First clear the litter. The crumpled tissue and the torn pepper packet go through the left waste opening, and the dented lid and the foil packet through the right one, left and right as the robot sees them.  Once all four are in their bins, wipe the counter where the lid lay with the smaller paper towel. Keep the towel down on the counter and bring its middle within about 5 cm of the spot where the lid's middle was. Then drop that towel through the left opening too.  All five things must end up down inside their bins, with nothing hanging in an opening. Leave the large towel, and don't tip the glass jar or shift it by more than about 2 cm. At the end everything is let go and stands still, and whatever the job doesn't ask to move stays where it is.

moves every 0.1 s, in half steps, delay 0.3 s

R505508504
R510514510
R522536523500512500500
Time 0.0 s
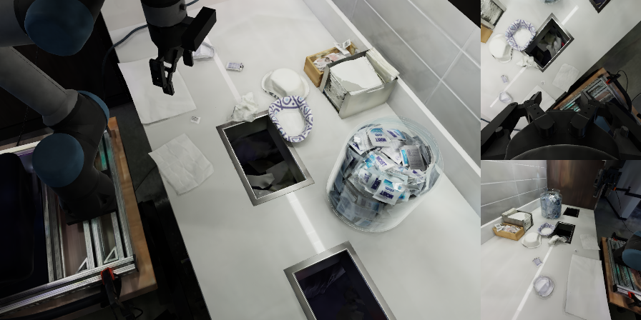C558 R467644394500600499463499407085

R531554535500526500500
R543576548502544501500
R548584555502552501500
R553590558500560503500
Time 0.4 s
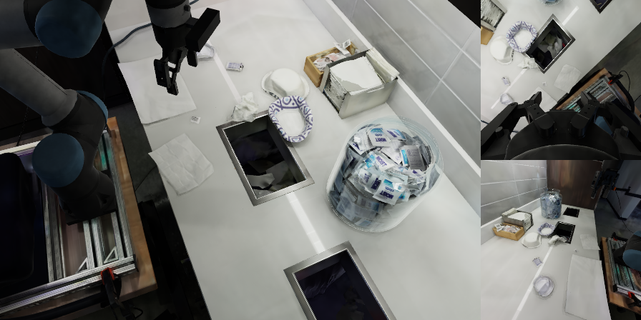C558 R470649397501600499456500410085

R553592558500564503500
R553592558500572503500
R552592557502574501500
R550592559502576501500
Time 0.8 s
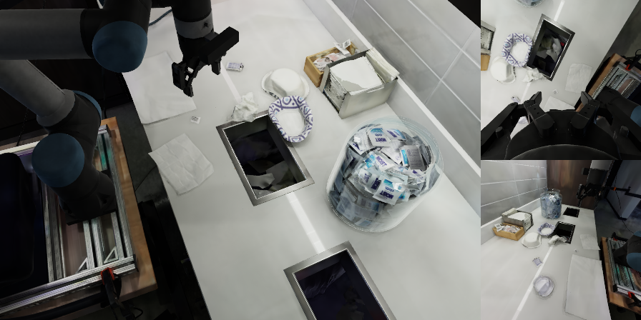C558 R480663407501600499428500431085

R549594557500576503500
R547596556500576503500
R546596555500574503500
R544594551500566500500
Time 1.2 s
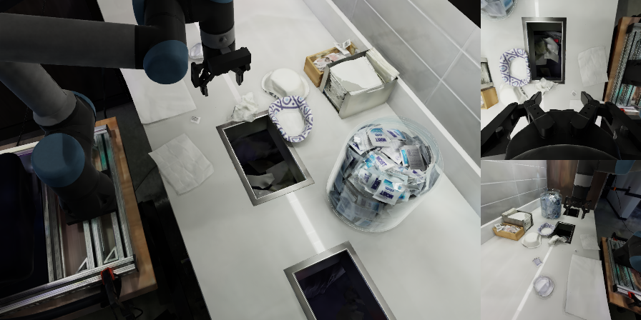C558 R491678417501600500404501471085

R541594551500562503500
R533584539500552503500
R523574532500546503500
R513550518500526500500
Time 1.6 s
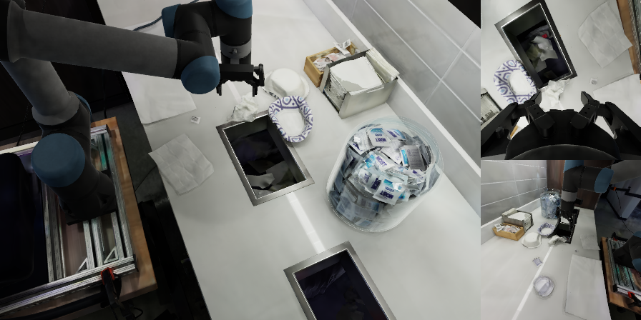C558 R500695426501600500401501514085

R507536513499514502500
R499518504
R496512502
R494506501
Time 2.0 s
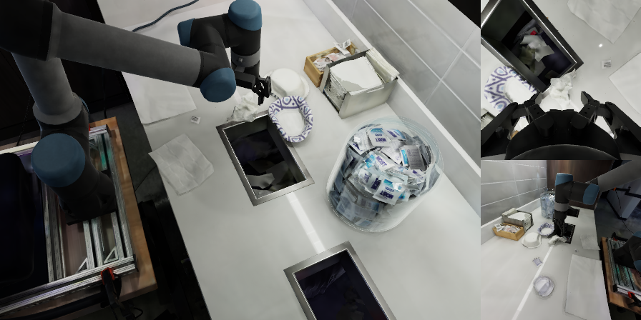C558 R504704431501600500406501534085

R494506501
R494506501
R496504499
R497502500
hold
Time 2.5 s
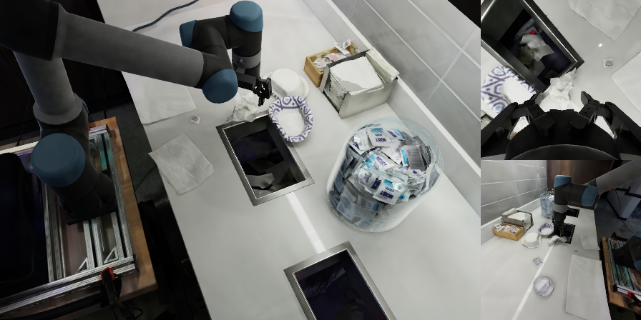C558 R504705431500600500406500535085

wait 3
R506516499500522500500
R513530500500542500500
R513550500500546500500
R510558500500534500500
R504556498501516498500
R504546498501508498500
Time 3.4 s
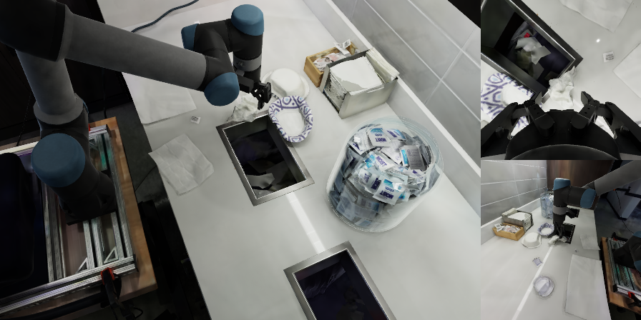C558 R505710431500600500415500552085

R501526498500500500460
R501512498500502500460
R501502498500500500460
R501498498501500498460
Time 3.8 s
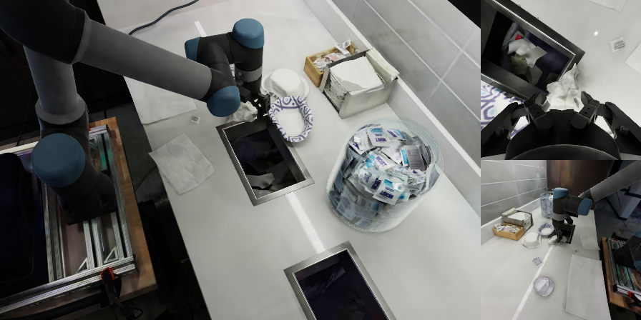C558 R505718431500600500418500558083

R503498500500500500460
R503498500500502500460
R503498500500500500460
R500490500
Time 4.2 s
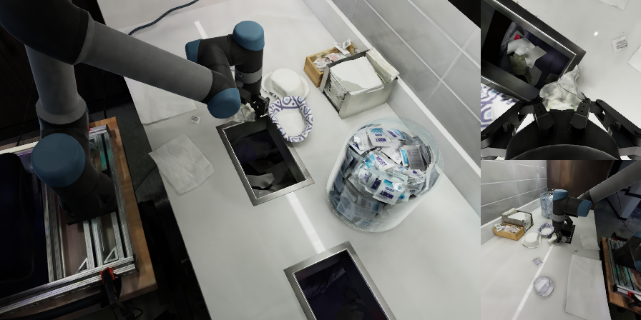C558 R505719431500600500418500558062

R501480498
R502456491500484500490
R505438484500470500490
R511434468501448498490
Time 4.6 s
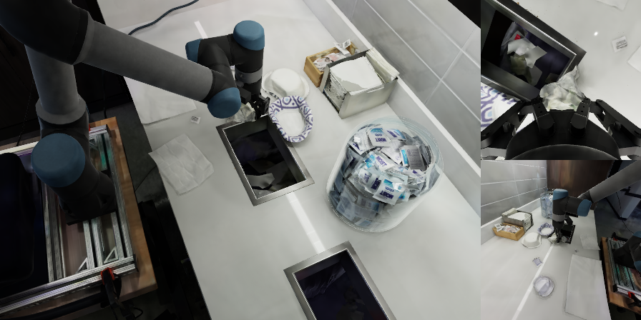C558 R505718431500600500418500558062

R514442454501440498490
R519460435501430498490
R520470424500428500490
R522492415500426500490
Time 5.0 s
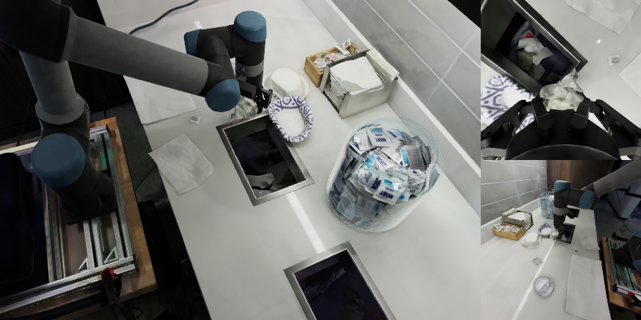C558 R506708426500600500406500534061

R521504414500426500490
R518528427500434500490
R515540440500442500490
R509554461500462500490
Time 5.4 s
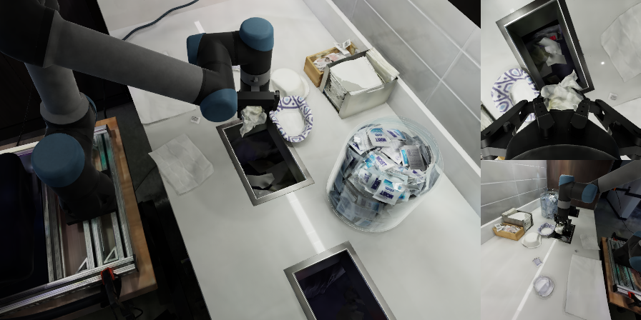C558 R510706412499600500401499489061

R506558474500478500490
R502548488500492500490
R499534494
R500516497500500500524
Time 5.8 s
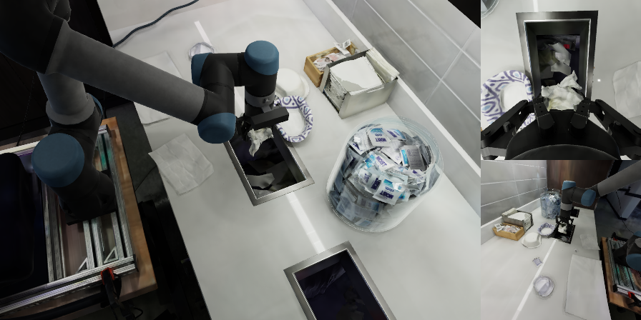C558 R512714404500600500408500462061

R500508497500502500524
R500504500500500500524
R498502499500500500517
hold
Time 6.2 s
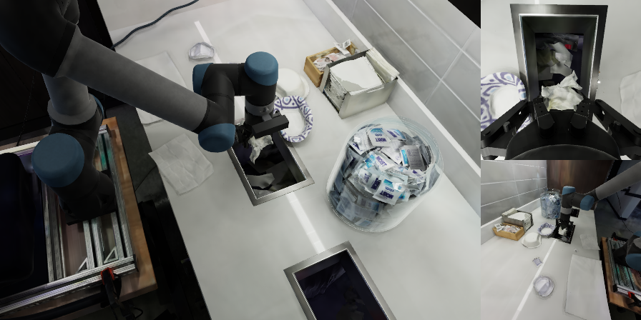C558 R512718403500600500408500461068

hold
hold
hold
hold
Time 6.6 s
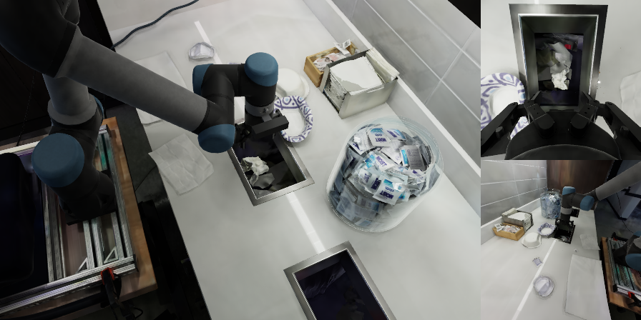C558 R512718403500600500408500461085

hold
hold
R499484504
R498470506
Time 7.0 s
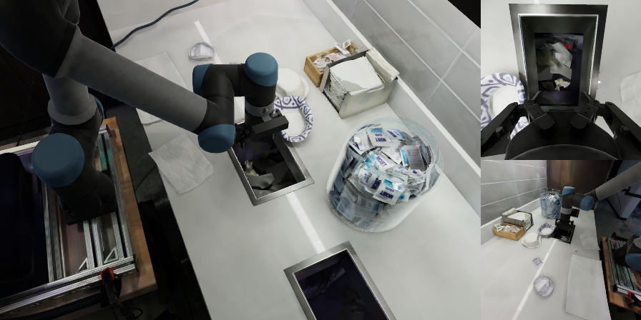C558 R512718403500600500408500461085

R487452528500494500500
R477444551500486500500
R461450589500476500500
R453460609500470500500
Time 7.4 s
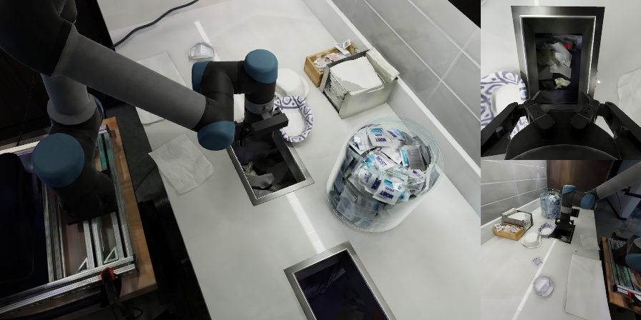C558 R511714404499600500408500460085

R445478628501462498500
R443486631500458497500
R440494634500454497500
R440496634500454500500
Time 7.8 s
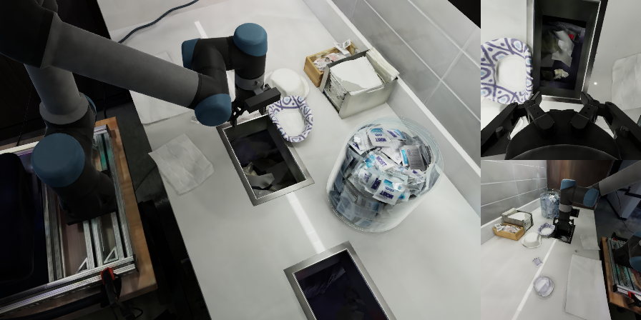C558 R503708422499600500416499445085

R440496634500452500500
R440498634500450500500
R439498636500448500500
R440498634500450500500
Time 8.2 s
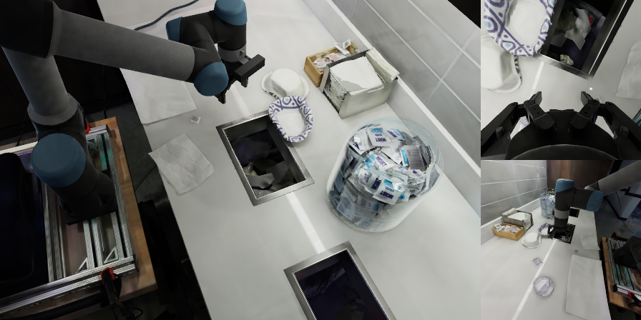C558 R492707445500600500435500424085

R439498636500452500500
R437500635500454500500
R437502635500458500500
R437504635500462500500
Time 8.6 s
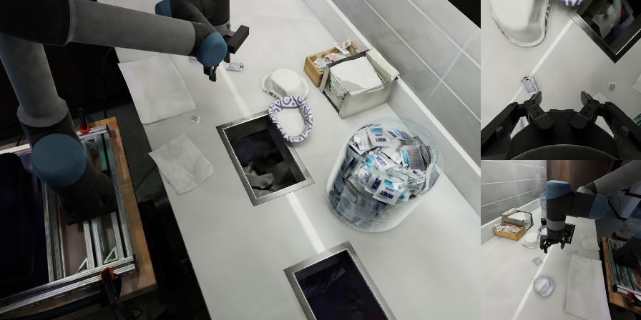C558 R481707469500600500461500408085

R446510621500468500500
R452518608499472502500
R469524567499484502500
R479524542500492500500
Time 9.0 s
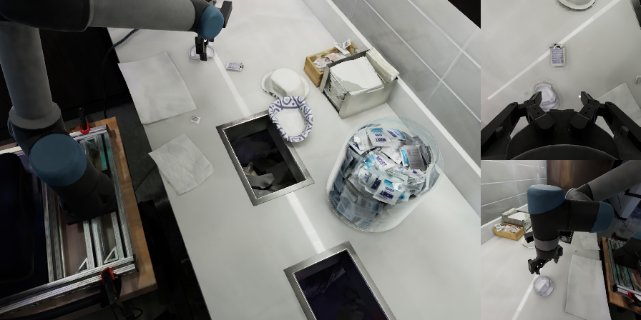C558 R470708492500600500484500401085

R493516515
R495508509
R499502502
hold
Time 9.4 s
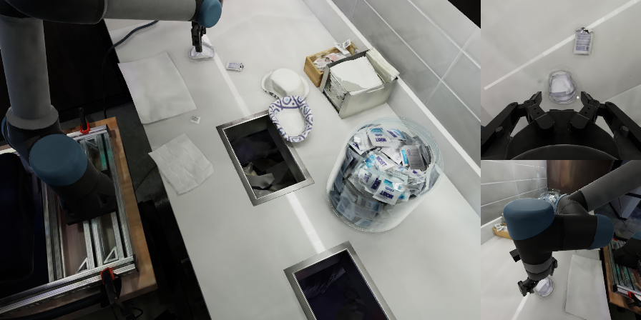C558 R466711502500600500491500400085

hold
R501516496
R502528488
R500540490
R501540493
R501530498499500502460
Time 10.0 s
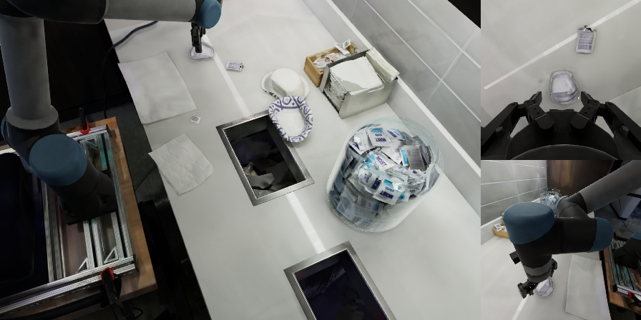C558 R466714501500600500492500400085

R501516498499500502460
R501504498500500500460
R501500498500500500475
R501500498500500500480
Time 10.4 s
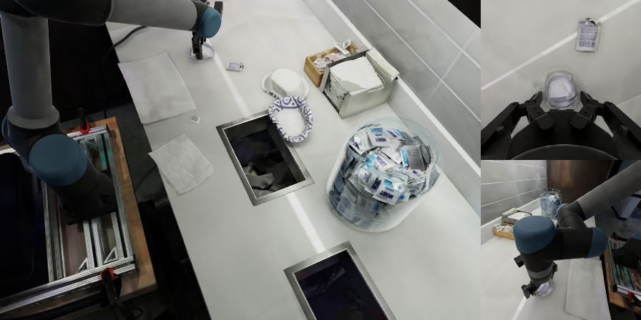C558 R465719500500600500492500400067

R501500498500500500481
R501500498500500500481
hold
R501482496
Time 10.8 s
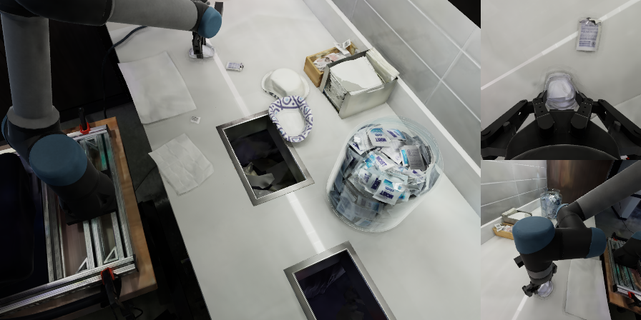C558 R466719500500600500492500400061

R502466494
R506446467
R511438445
R518446401501502498490
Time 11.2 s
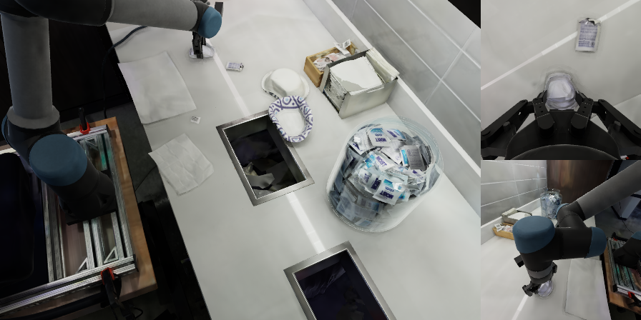C558 R466717499499600500492500400061

R521460378501504498490
R525480355501510498490
R525486351500514500490
R525494348500520500490
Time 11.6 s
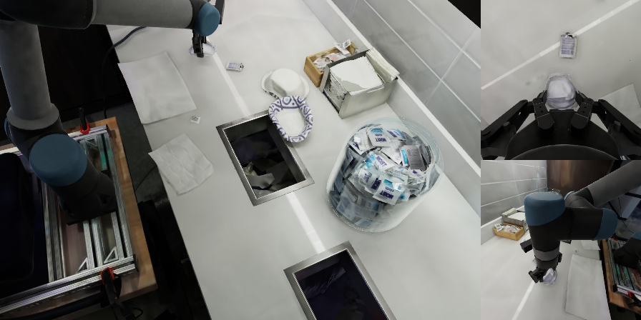C558 R468708485500600500491500400061

R525496348500522500490
R525498348501524498490
R527498349501524498490
R528496348501528498490
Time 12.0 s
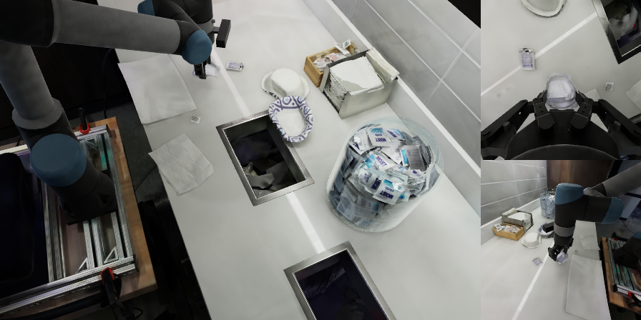C558 R473707458499600500480500402061

R531496350500528500490
R534498350500530500490
R538498351500530500490
R541500351500532500490
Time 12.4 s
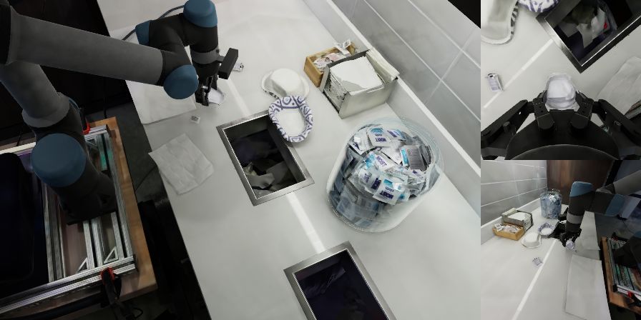C558 R478707430500600500464500407061

R547498353500534500490
R550500355500534500490
R554500356500534500490
R560498359500532500490
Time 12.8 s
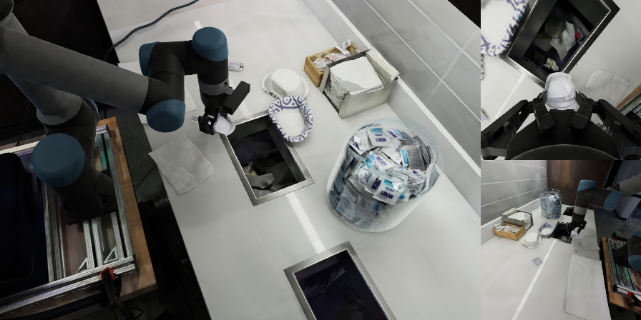C558 R485707404499600500447500415061

R566498361498532499490
R572498363500530497490
R577498364498530499490
R583498366500530500490
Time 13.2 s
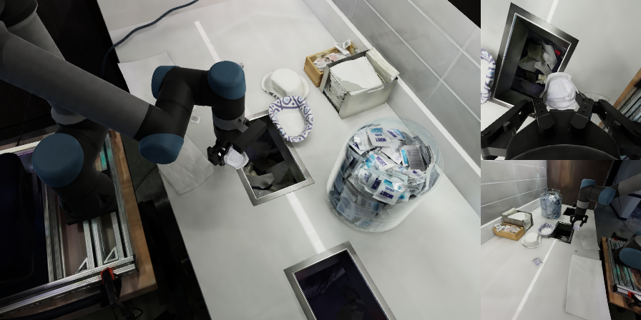C558 R496707378499600500430500428061

R586498369500530500490
R589500371501526498490
R592498374500524500490
R597498377500522500490
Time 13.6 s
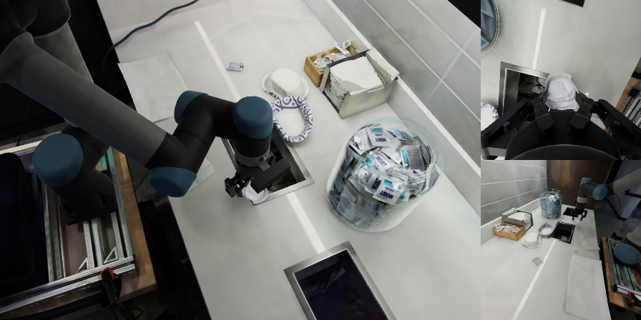C558 R510707354500600500418500443061

R598498379500522500490
R598500379500518500490
R598500379500516500490
R598502379500508500490
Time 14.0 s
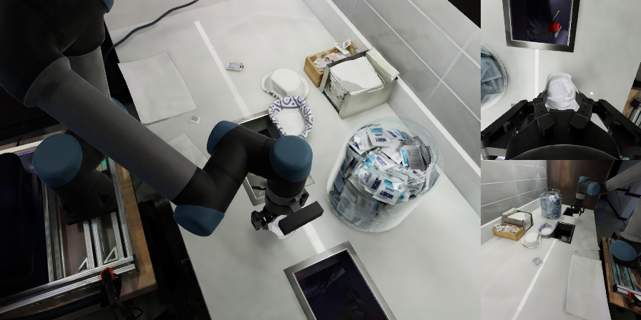C558 R527707332500600500411500455061

R598502379
R593514385
R588524391
R569546414
